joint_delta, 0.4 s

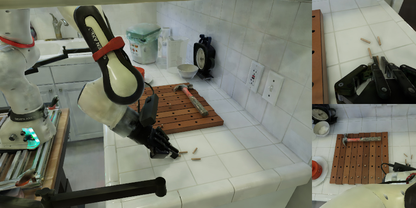R joints -15 18 -19 -132 142 153 29, 512 -332 15, 76 -23 -61, -29 -96 0, 15. Camera 344 -796 500, 19 83 -52, 97 -23 0

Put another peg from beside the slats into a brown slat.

R497496503499490506510485
